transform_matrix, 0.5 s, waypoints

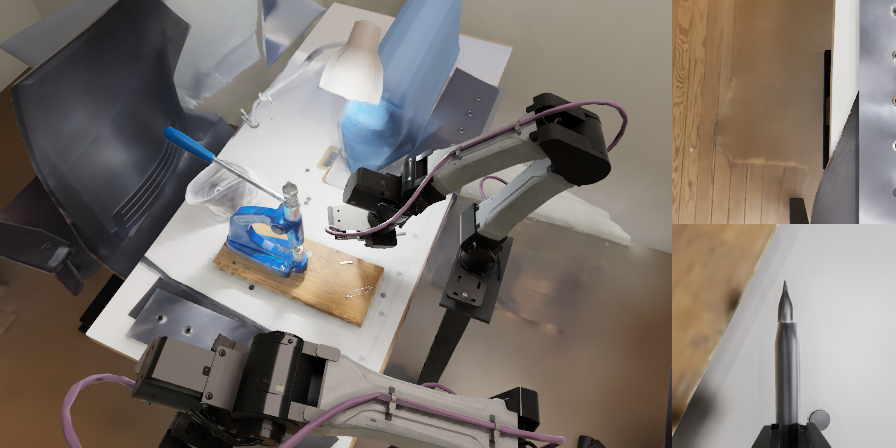R 234 -189 58, 40 -5 -91, 45 -86 24, 6. L 270 278 323, 49 2 -87, 3 -100 0, 90. Camera 53 369 977, 22 -51 -83, -92 -39 0
right matrix: 0.800 0.447 0.401 0.234 0.504 -0.862 -0.046 -0.189 0.326 0.239 -0.915 0.058; gripper: 0.006
left matrix: 0.873 0.029 0.487 0.270 0.023 -1.000 0.017 0.278 0.487 -0.003 -0.873 0.323; gripper: 0.090

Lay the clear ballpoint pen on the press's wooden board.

right matrix: 0.619 0.660 0.426 0.252 0.675 -0.724 0.143 -0.070 0.402 0.199 -0.894 0.064; gripper: 0.001
left matrix: 0.873 0.028 0.487 0.270 0.023 -1.000 0.017 0.278 0.487 -0.003 -0.873 0.323
